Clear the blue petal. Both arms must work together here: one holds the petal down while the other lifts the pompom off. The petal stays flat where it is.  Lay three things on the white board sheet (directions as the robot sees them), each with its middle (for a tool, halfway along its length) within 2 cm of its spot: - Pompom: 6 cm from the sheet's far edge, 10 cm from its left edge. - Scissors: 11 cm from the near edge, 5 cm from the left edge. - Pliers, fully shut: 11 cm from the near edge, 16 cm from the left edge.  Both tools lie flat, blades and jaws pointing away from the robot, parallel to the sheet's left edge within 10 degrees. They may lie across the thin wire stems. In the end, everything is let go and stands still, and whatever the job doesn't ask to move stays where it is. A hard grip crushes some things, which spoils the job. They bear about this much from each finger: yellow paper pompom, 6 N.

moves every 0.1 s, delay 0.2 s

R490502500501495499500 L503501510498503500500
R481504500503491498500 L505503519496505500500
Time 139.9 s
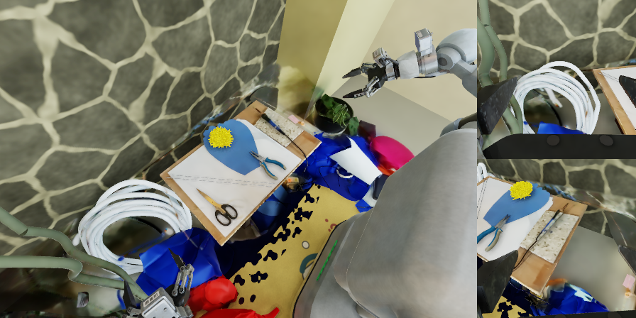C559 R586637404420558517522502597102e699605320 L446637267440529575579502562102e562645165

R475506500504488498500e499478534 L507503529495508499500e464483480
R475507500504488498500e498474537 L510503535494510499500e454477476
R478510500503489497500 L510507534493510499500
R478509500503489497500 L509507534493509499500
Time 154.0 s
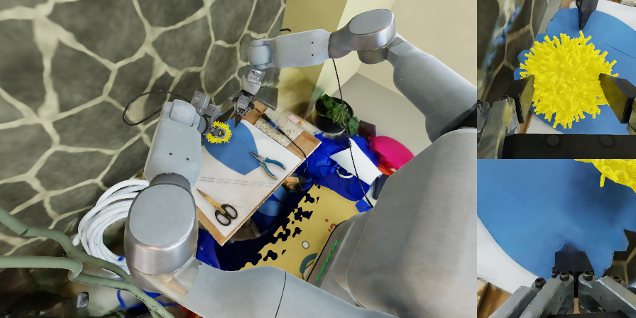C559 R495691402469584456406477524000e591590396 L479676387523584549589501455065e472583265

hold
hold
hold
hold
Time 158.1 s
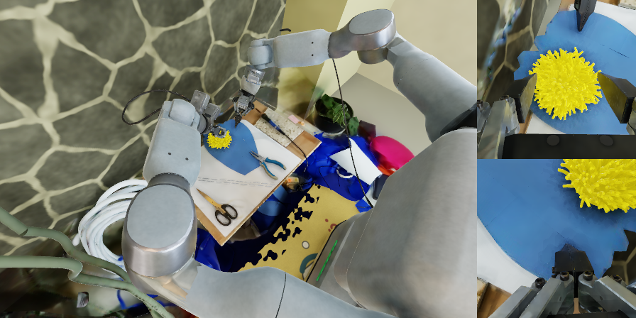C559 R495691402469584456406477524000e591590396 L479676387524584549589501455067e472583265

L502513501500500500512
L500515500500500500506
L500516500
L499515500
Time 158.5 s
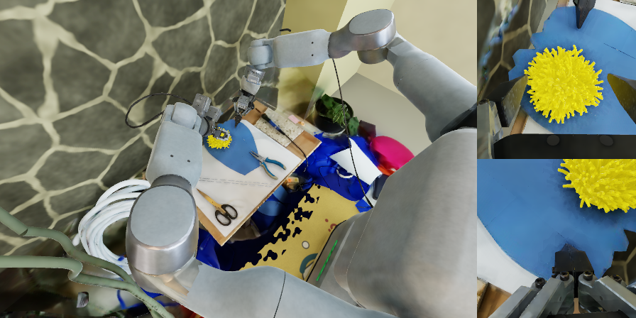C559 R495691402469584456406477524000e591590396 L480680387524584549589501455084e472585265

L500510501
L499508501
L499508501
L499510500
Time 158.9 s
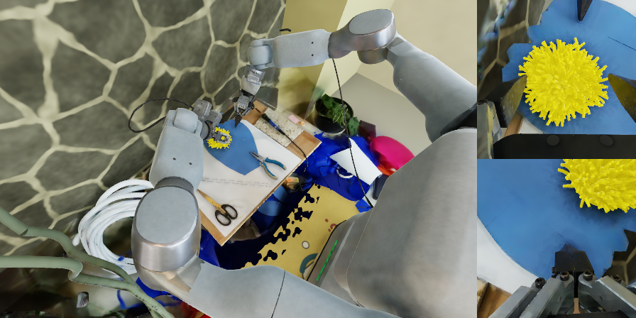C559 R495691402469584456406477524000e591590396 L480684387524584549589500455084e473588266

L500510500
L500509500
L499506501500500501495
L499503501500500501495
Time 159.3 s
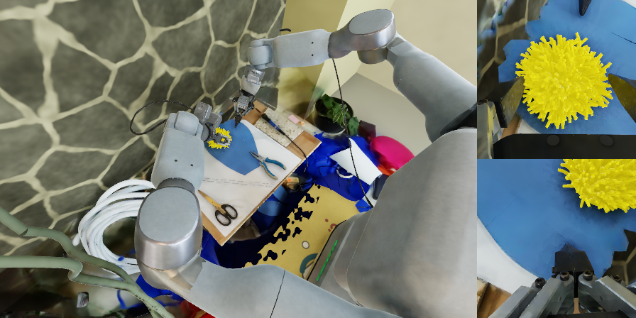C559 R495691402469584456406477524000e591590396 L480687387524584549589500455084e473589267

L500502501500500500495
L500502500500500500495
L500501500500500500495
L500501500500500500495
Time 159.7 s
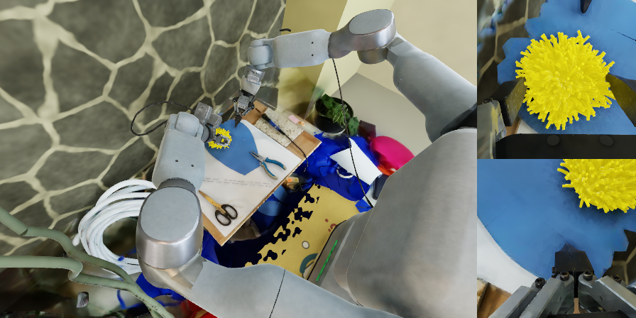C559 R495691402469584456406477524000e591590396 L480688387524584549589501455078e473589267

hold
hold
hold
hold
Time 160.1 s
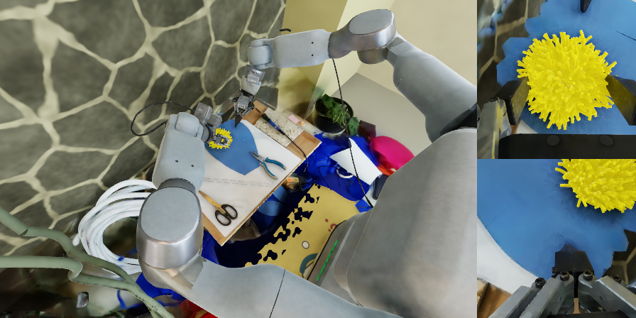C559 R495691402469584456406477524000e591590396 L480688387524584549589501455074e473590267

hold
L500500501500500500495
L500500501500500500495
L500500500500500500495
L500500499500500500495
L500500500500500500495
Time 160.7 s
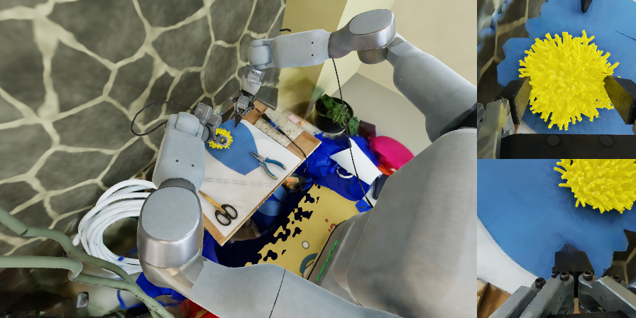C559 R495691402469584456406477524000e591590396 L480688387524584549589501455070e473590267

L500500500500500500495
hold
hold
hold
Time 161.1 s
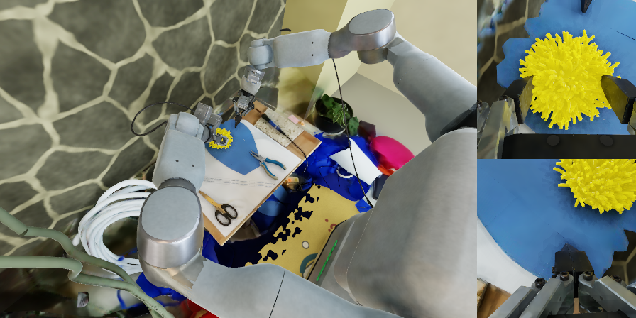C559 R495691402469584456406477524000e591590396 L480688387524584549589501455065e473589267

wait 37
L499493499
L499486498
L498479497
L499476498
L500477498
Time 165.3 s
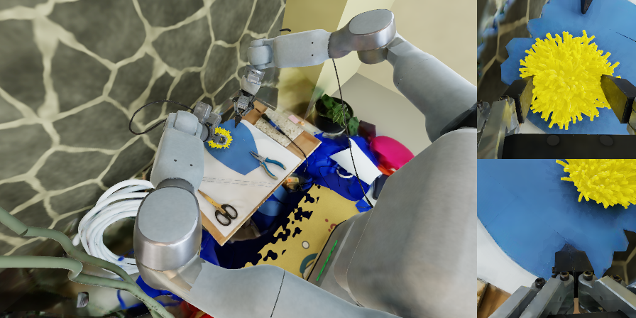C559 R495691402469584456406477524000e591590396 L479684386524584549589501455065e473587266

L500479498
L501488499
L501495501
L502499500
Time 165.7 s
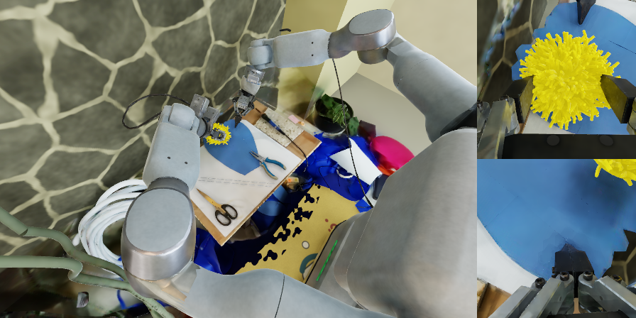C559 R495691402469584456406477524000e591590396 L478677385523584549589501455065e472583264

L502499500
L502499500
L502499500
hold
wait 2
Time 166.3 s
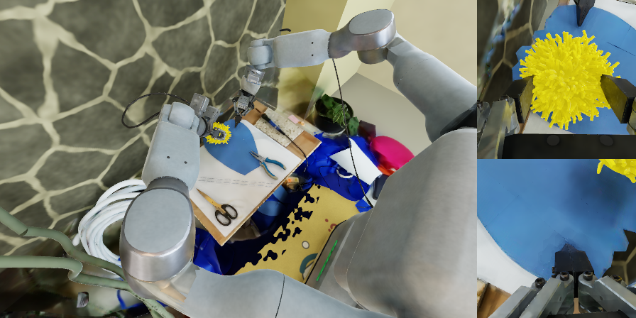C559 R495691402469584456406477524000e591590396 L479677385524584549589501455065e471583262

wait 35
L494500493
L489501485
L482502476
L480503470
L481503471
L481503472
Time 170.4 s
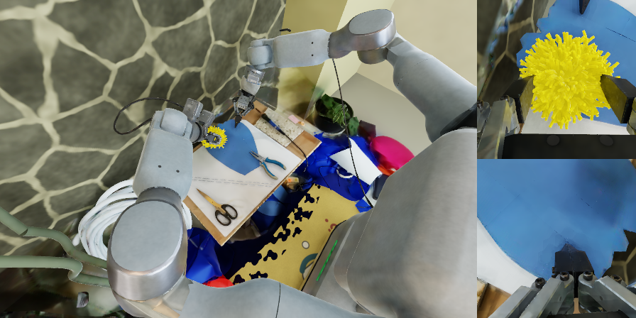C559 R495691402469584456406477524000e591590396 L473677377524583550590501455065e469582256

L482503471
L480504470
L482507472
L486510477
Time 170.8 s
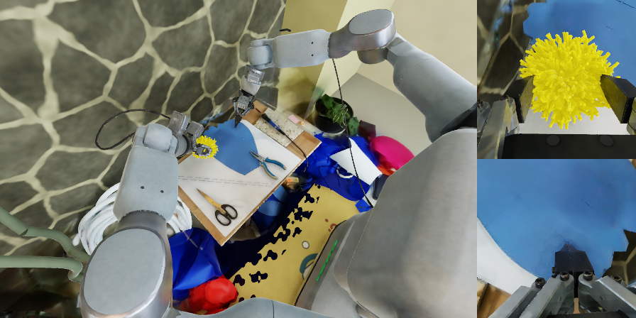C559 R495691402469584456406477524000e591590396 L463678365524583550590501456065e466581246

L490510482e497508485
L494513488e498511490
L498513494
L499512497
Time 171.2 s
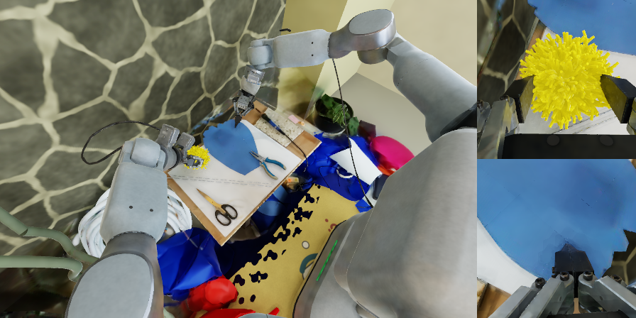C559 R495691402469584456406477524000e591590396 L459681359524584549590501455065e465582242

L498509497
L498509498
L498509498
L498510499
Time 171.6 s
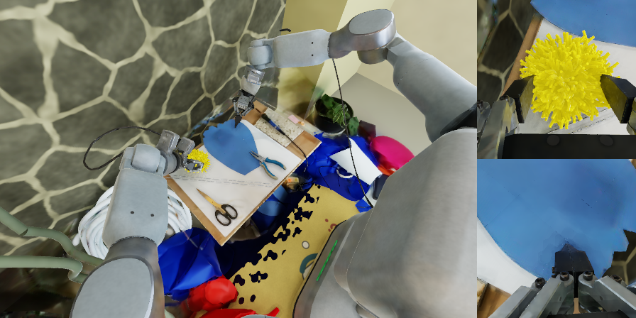C559 R495691402469584456406477524000e591590396 L459684358524583550589501455065e465585241

L500510499
L500511499
L500508499
L499505499
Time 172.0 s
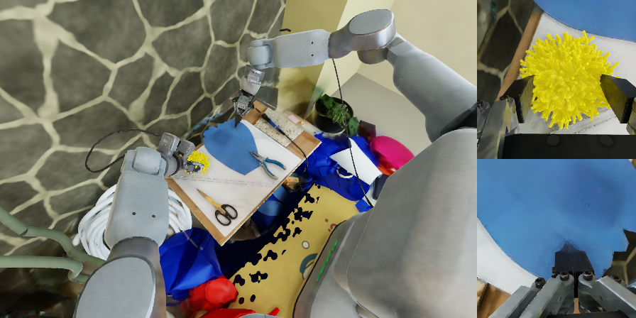C559 R495691402469584456406477524000e591590396 L459687358524583550589501455065e465586242

L499502500
L500502500
L500502500
L500502499
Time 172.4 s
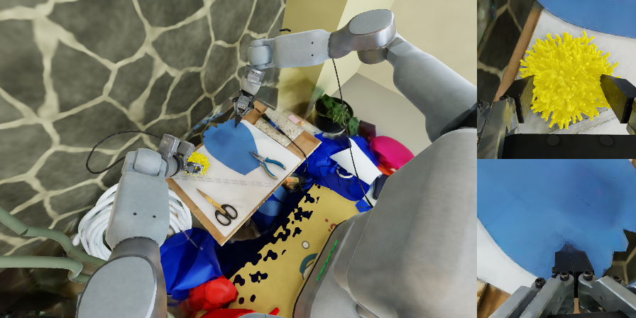C559 R495691402469584456406477524000e591590396 L459688358524584549589501455065e465587242

L500502499
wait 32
R501491500 L500500500500500500537
R501481500 L500500500500500500537
R505473495502496500514 L500490500500500500527
R506470491504493500507 L500480500500500500509
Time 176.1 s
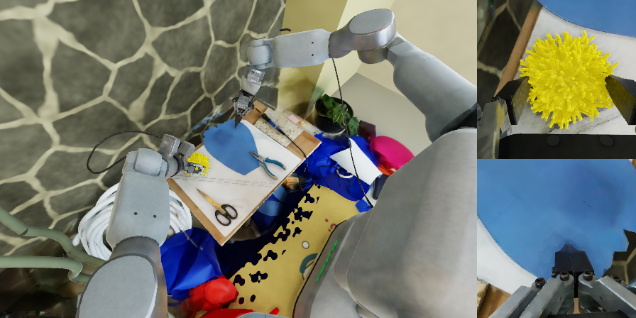C559 R496689402470585456405479524000e592588396 L459688358524584549589501455092e465586242

R510479483506489500512 L499468499
R512487479507487500507 L499462498
R511491481506489500506 L500466498
R509490483506490500511 L498474487e498491478
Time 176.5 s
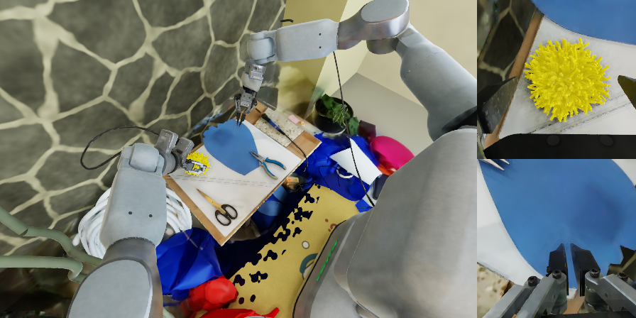C559 R500683396477588460403478509012e596582397 L458679356524584549589501455100e464582238

R510491483506489500510 L497479475e498493469
R510491482506489501507 L494480472
R510491482506489501511 L496482472
R511491482506489500509 L496485468
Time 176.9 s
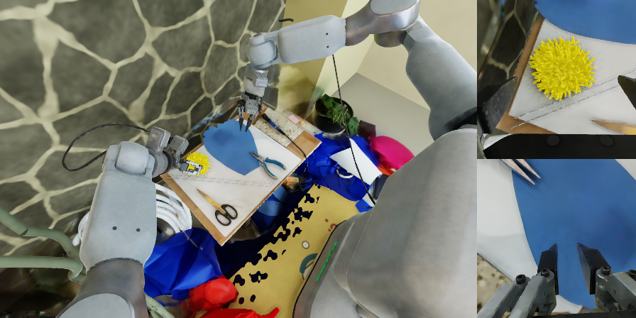C559 R505682388484592466403479490024e599577397 L456669347524584549590501455100e464577228

R510491481506488500507 L495488465
R506492489503493500500 L498492479
R506492489503493500510 L499491480
R510492487506491500509 L497489472
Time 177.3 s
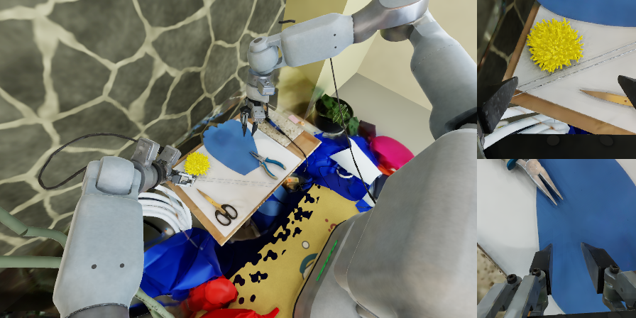C559 R509681382489595470405481476034e601574397 L454666336524584549589501455100e465575216

R511492482506489500506e507495500 L492488467
R514491478507486500511e507494500 L495490472
R516490475509484500510 L498491477e506502475
R517489471509483499516 L499494487e504503484
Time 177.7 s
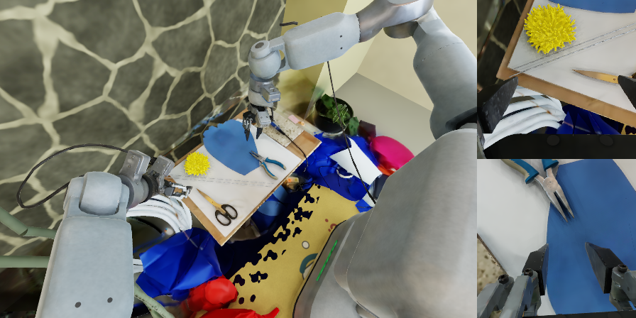C559 R515680375494598479410486459046e602571397 L451662324524584549589501455100e466574208

R517490473509484499511 L501496497
R510493482505489500507 L503498501
R509493485504491500511 L501498501
R509493488506491500510 L501498501
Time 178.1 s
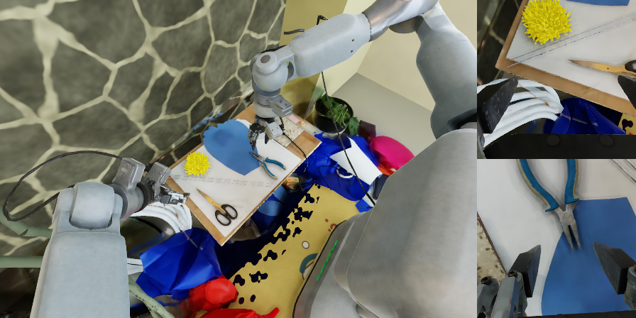C559 R521678366499599488419492441060e603568397 L451661322524584549589501455100e467574205

R509493485506491500507 L501498501
R507494488504492500500
R506494492503494499507
R504495495503495499507
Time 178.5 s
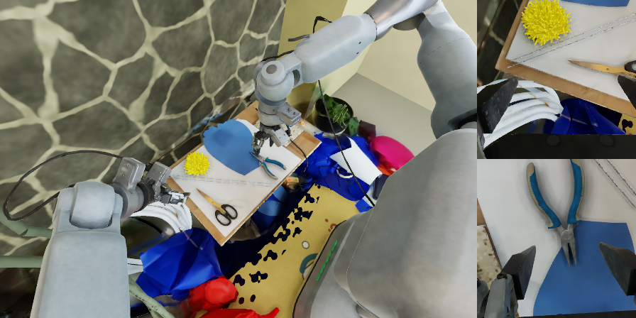C559 R524677361500600494426496433068e602566396 L451661322524584549589501455100e467574205

R503495496503496500505
R503495497502497500500
R502495497502497500500
R502495497502497501500
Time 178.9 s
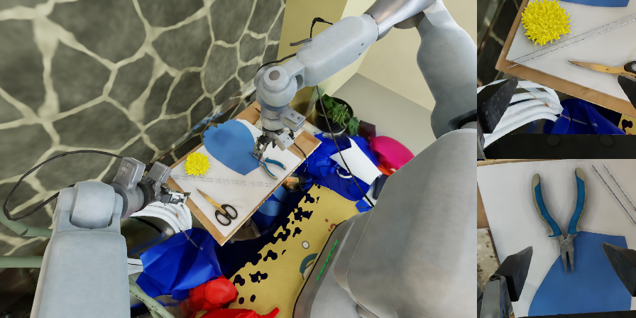C559 R526676359502600497430499429075e601565396 L451661322524584549589501455100e467574205

R502496497502497501500
R502496498502498500500
R500496500
R499496501
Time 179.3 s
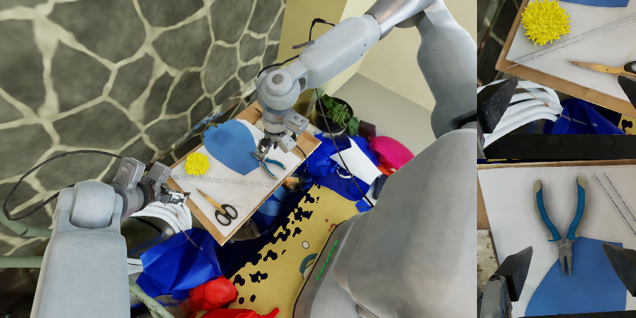C559 R527676357502600499432501426075e600565396 L451661322524584549589501455100e467574205

R499496502
R499496502
R499496502
R500497501
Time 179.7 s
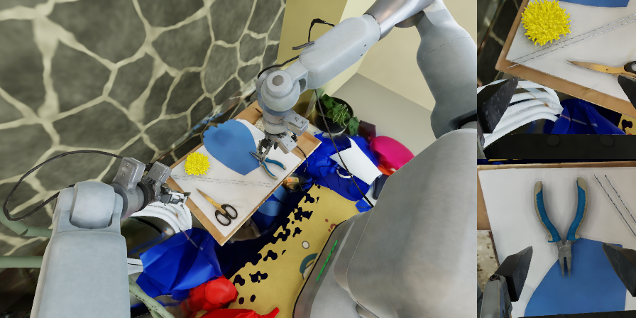C559 R527676357502600500433501426075e600565395 L451661322524584549589501455100e467574205

hold
hold
hold
hold
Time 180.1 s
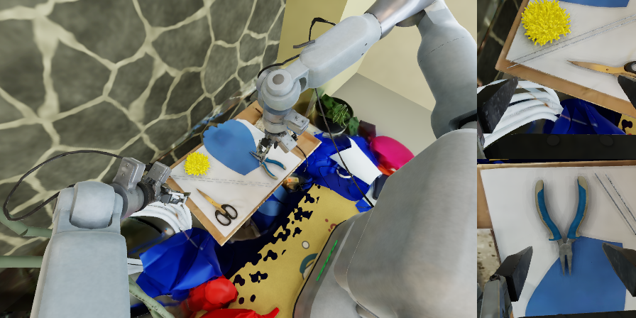C559 R527675357502600500433501426075e600565395 L451661322524584549589501455100e467574205

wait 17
R500508500
R500515500500499500500
R502522499
R502523499
R502518499
R501515499
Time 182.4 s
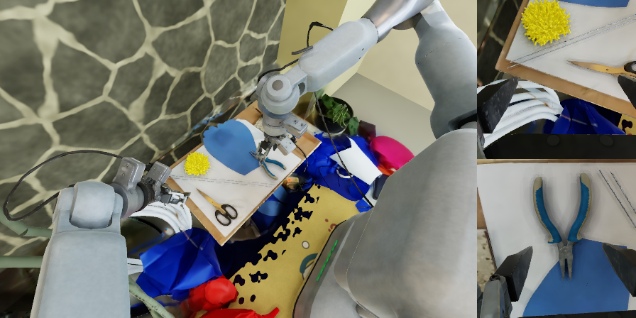C559 R527681357501600500433501425075e599567396 L451661322524584549589501455100e467574205

R500513500
R501513500
R501510500
R501508500
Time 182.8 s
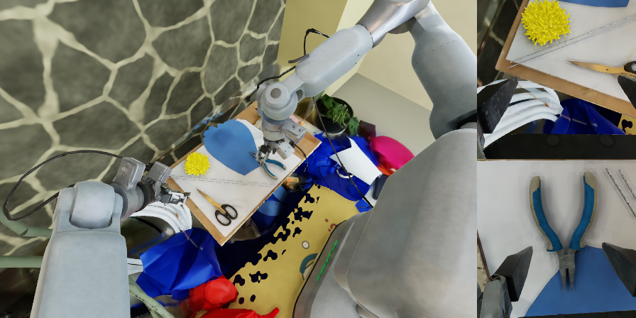C559 R527686357501600500433501426075e597569396 L451661322524584549589501455100e467574205

R500507500
R500508500
R500508499
R500508499
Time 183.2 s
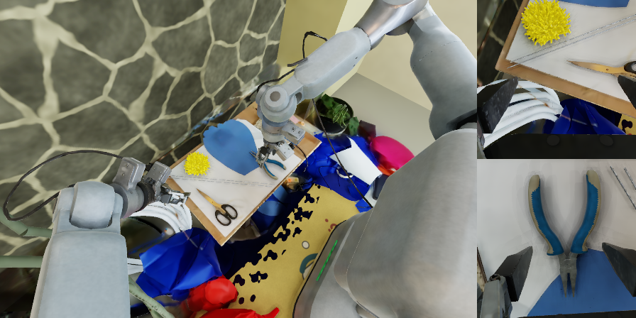C559 R527688357501600500433501426075e597570396 L451661322524584549589501455100e467574205

R500507500
R501505500500499500460
R501504500500499500460
R501503499500500500460
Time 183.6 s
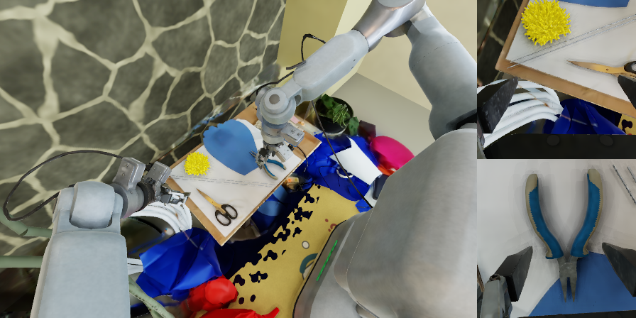C559 R527690358501600500434501425065e596571396 L451661322524584549589501455100e467574205

R501503499500500500460
R501502499500500500460
R501502499499500500460
R501502499499500499460
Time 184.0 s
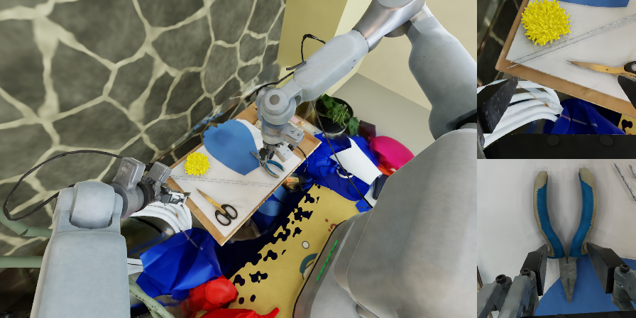C559 R526690358501600500434501425043e596571396 L451661322524584549589501455100e467574205

R501502499
R501502499
R501502499
R501502499
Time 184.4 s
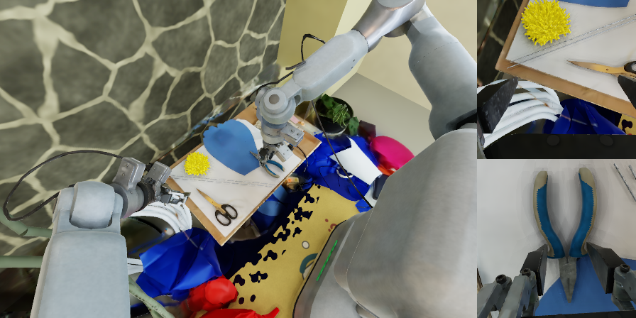C559 R526690357501600500434501425043e596571396 L451661322524584549589501455100e467574205

R501502499
R501502499
R501502499
R501502499
R501502499
R501502499
R501502499
R501502499
R501502499
R501502499
R501502499
R501502499
R501502499
R501502499
R501493499
R501485499
R492477495501501501490
R481474490
R473482482500501501490
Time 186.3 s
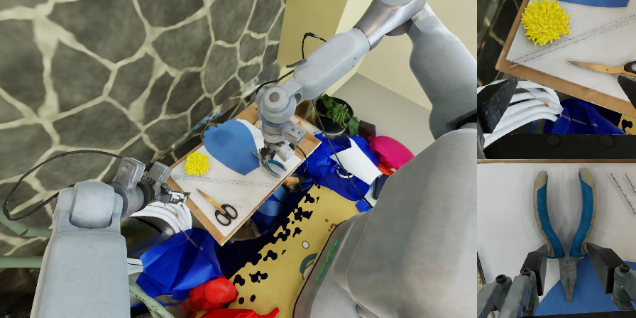C559 R527686356503600499433501426043e594569395 L451661322524584549589501455100e467574205

R468491480500502501490
R470496482501502501490
R472498481501502500490
R470498479500503500490
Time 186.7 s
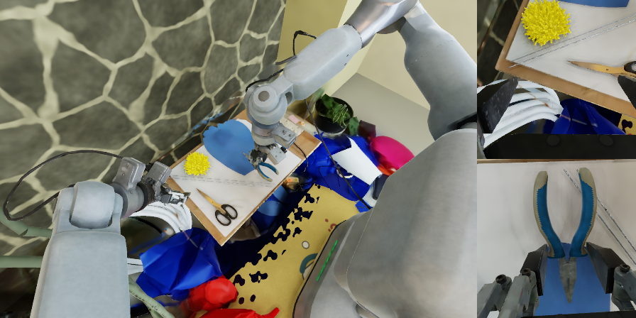C559 R516682348502600499431501427043e585567392 L451661322524584549589501455100e467574205

R470498480
R473500482501502501490
R476501484501503501490
R480501486
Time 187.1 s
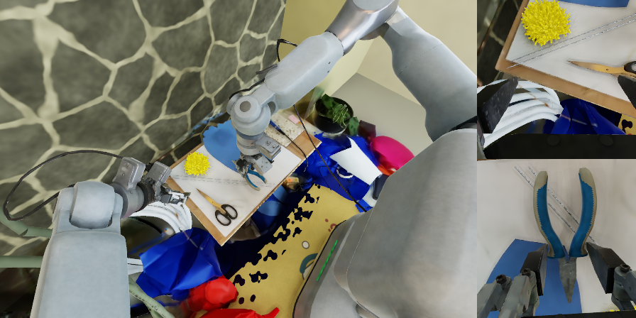C559 R506682340502600500429501430043e574568387 L451661322524584549589501455100e467574205

R488500494
R493505497
R495509497
R495510497
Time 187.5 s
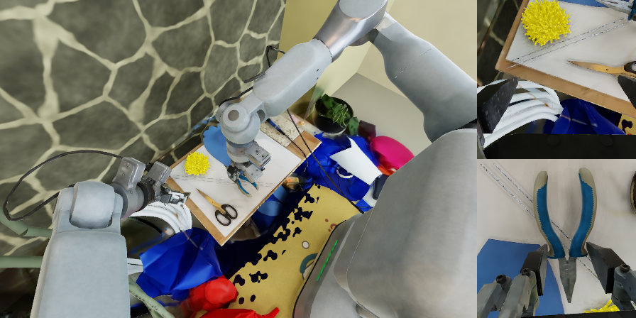C559 R500683337501600500428501431043e568570384 L451661322524584549589501455100e467574205

R496507499
R497505500
R498505500
R498505500
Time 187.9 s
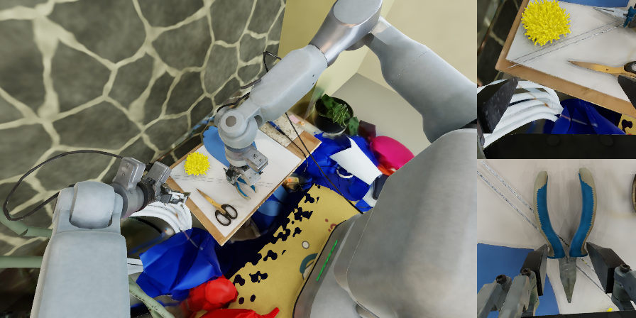C559 R500687336501600500428501431043e566572383 L451661322524584549589501455100e467574205

R498505500
R498504501500501500490
R498504501
R498503500
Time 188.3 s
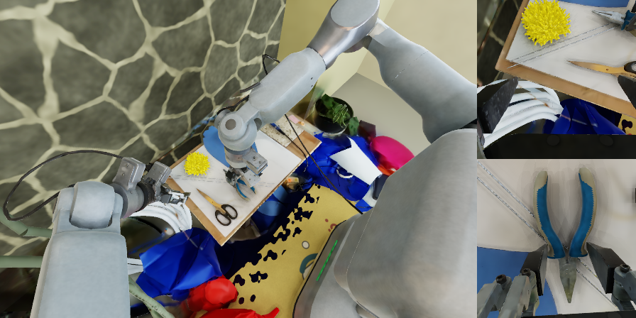C559 R499689336502600500428501431043e565573383 L451661322524584549589501455100e467574205

R498501500
hold
hold
hold
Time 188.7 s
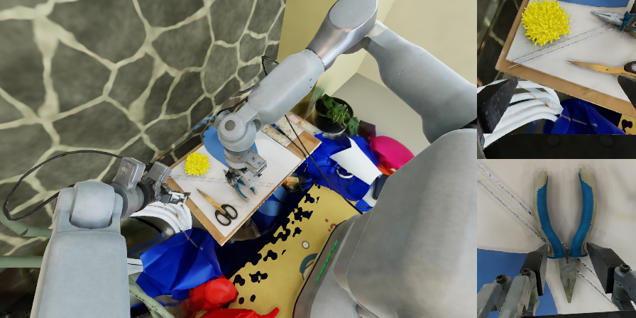C559 R499690336502600500427501431043e565574383 L451661322524584549589501455100e467574205

R499500500500500500524
R499500500500500500524
R499500500500500500521
R500500500500500500507
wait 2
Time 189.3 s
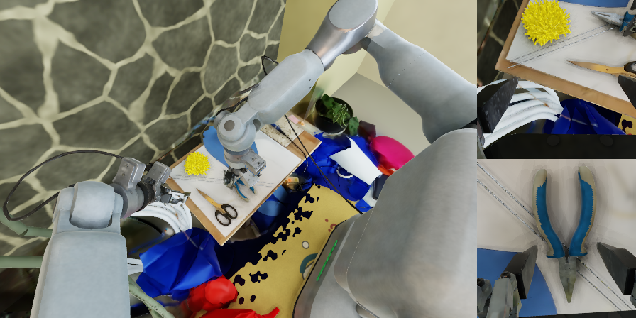C559 R499690336502600500427501431066e565574383 L451661322524584549589501455100e467574205

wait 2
R500492500
R500484500
R499471502
R498463504
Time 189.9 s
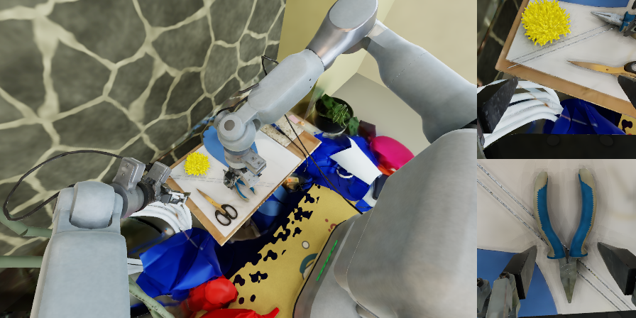C559 R499688336502600500427501431066e566572383 L451661322524584549589501455100e467574205

R495456510500500501517
R494453515500499501517
R492453519501500501525
R492455519501500501516e512466496
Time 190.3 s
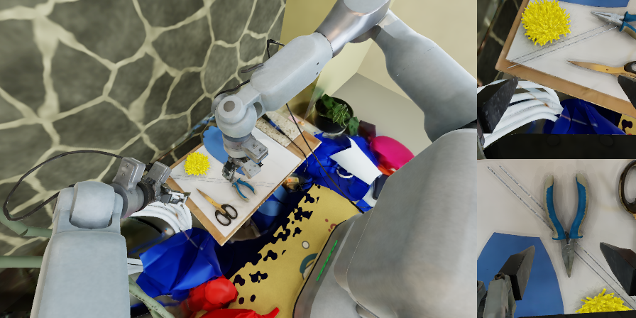C559 R499672339503600499428501431080e569564384 L451661322524584549589501455100e467574205

R493464515500500502516e509468494
R494473514501500502509
R498487507501500500505
R499495504
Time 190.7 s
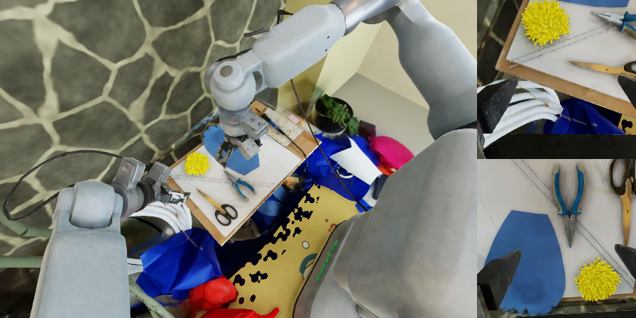C559 R497659344501600499429500430100e573556383 L451661322524584549589501455100e467574205

R500498501
hold
hold
hold
hold
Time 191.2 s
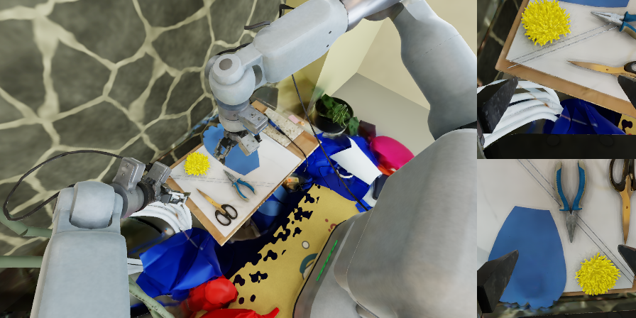C559 R497657345502600500428501430101e574554383 L451661322524584549589501455100e467574205

hold
hold
hold
hold
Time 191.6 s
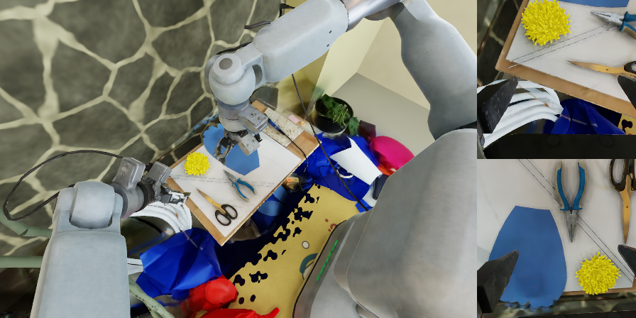C559 R497657345502600500428501430101e574554383 L451661322524584549589501455100e467574205

hold
hold
hold
hold
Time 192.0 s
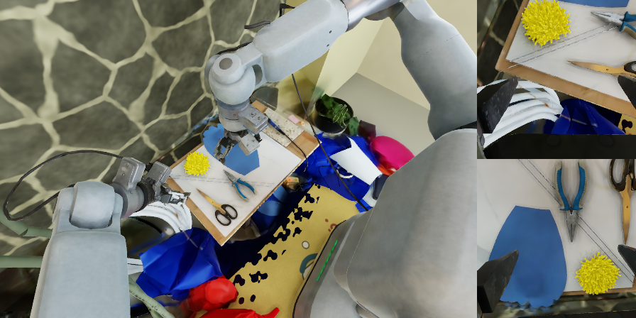C559 R497657345502600500428501430101e574554383 L451661322524584549589501455100e467574205

hold
hold
hold
hold
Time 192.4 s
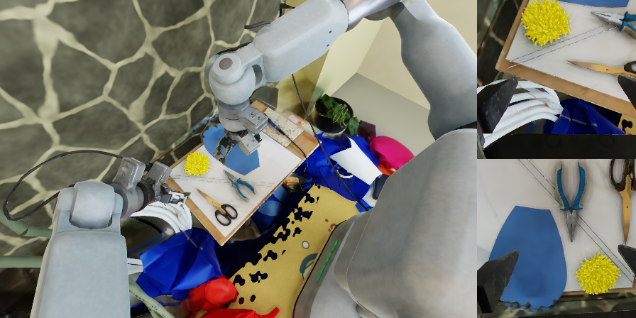C559 R497657345502600500428501430101e574554383 L451661322524584549589501455100e467574205

done
